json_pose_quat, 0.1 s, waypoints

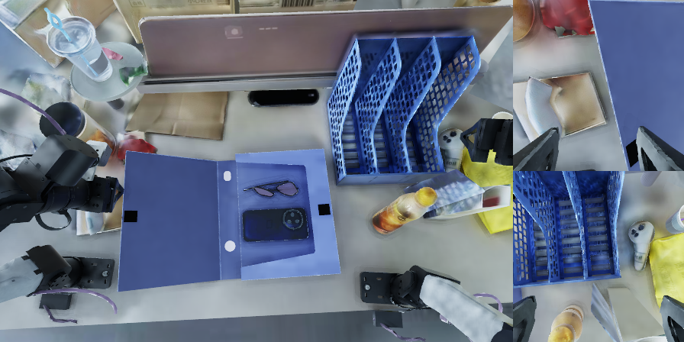R 277 -448 311, 48 -1 -88, -1 -100 1, 90. L 180 283 169, 26 -6 -96, -11 -99 4, 56. Camera 65 -41 778, 27 1 -96, 5 -100 1
{"right": {"position": [0.277, -0.448, 0.311], "rotation": [0.006, 0.969, -0.004, 0.248], "gripper": 0.090}, "left": {"position": [0.180, 0.283, 0.169], "rotation": [0.025, 0.989, -0.053, 0.133], "gripper": 0.056}}

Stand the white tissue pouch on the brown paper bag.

{"left": {"position": [0.153, 0.357, 0.114], "rotation": [-0.003, 0.990, 0.042, 0.135]}}
